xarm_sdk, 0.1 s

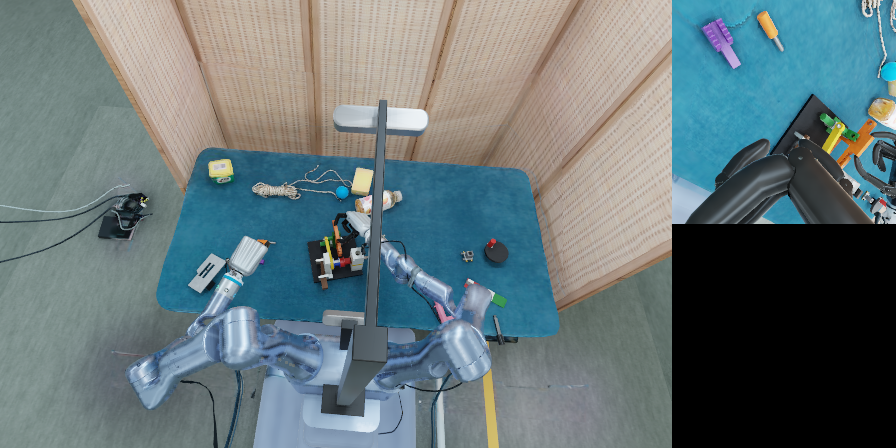R 447 54 112, -24 88 -40, 95 29 7, 49, tips -35 94 119, -52 131 136, -52 87 95, -55 85 65, -70 83 53. L 323 287 179, 37 -35 -86, 73 -47 50, 25, tips 21 100 115, 44 117 137, 38 76 82, 48 74 63, 62 70 51. Camera -155 32 1297, 47 2 -88, 8 -100 2
right.set_servo_cartesian([447.1, 53.8, 112.5, 170.5, -65.8, 115.7])
right.set_gripper_position(445)
right.move_thumb(-35.2, 94.2, 119.1)
right.move_index(-52.3, 131.2, 136.4)
right.move_middle(-52.5, 86.9, 95.0)
right.move_ring(-55.1, 84.7, 64.8)
right.move_little(-70.4, 82.8, 53.1)
left.set_servo_cartesian([322.9, 287.2, 178.6, 149.9, 4.4, 54.4])
left.set_gripper_position(222)
left.move_thumb(20.8, 100.1, 114.5)
left.move_index(44.1, 116.6, 137.2)
left.move_middle(38.2, 76.0, 82.4)
left.move_ring(48.3, 74.5, 63.3)
left.move_little(62.4, 70.0, 51.2)

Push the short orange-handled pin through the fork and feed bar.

right.set_servo_cartesian([446.0, 53.6, 108.4, 170.8, -65.9, 115.4])
right.set_gripper_position(1)
right.move_thumb(-35.3, 94.0, 119.3)
left.set_servo_cartesian([322.8, 287.1, 178.3, 149.9, 4.5, 54.4])
left.set_gripper_position(269)
left.move_thumb(20.4, 100.4, 113.8)
left.move_index(44.0, 115.8, 137.0)
left.move_little(62.3, 70.0, 51.1)
